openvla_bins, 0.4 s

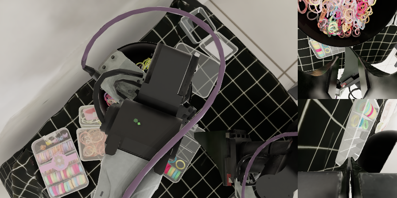R 102 79 774, -81 8 58, -59 -10 -80, 0. L 37 33 675, 4 -12 99, 67 -74 -12, 35. Camera 792, -1 -17 -99

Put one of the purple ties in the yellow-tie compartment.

128 128 128 128 128 128 0 118 117 133 115 126 71 102
